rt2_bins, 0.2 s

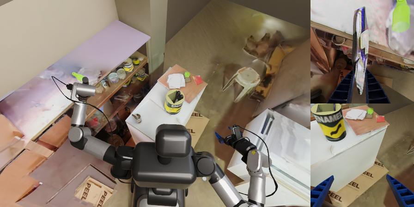R 233 -418 220, 74 30 -60, 38 -93 0, 102. L 468 587 264, 37 41 -83, 92 -28 28, 19. Camera -125 40 1245, 48 2 -88, 3 -100 0

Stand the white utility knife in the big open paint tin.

0 128 128 128 128 128 128 0 136 84 138 103 117 134 255
